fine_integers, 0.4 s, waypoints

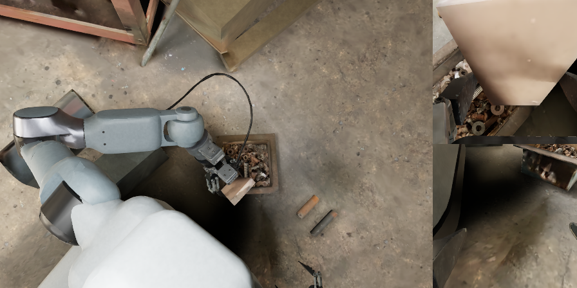R 134 -258 140, 13 86 -50, 99 -14 2, 100. L 234 26 194, -9 -65 -75, -100 9 4, 78. Camera 130 13 1455, 14 11 -98, 63 -78 0
13413,-25830,13964,-17038,-15038,-10047,10021,23431,2635,19393,17156,-18507,6032,7779

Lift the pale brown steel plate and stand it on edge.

13417,-25829,13966,-17031,-15051,-10037,10133,17417,-11201,15224,14957,-16821,8547,3616
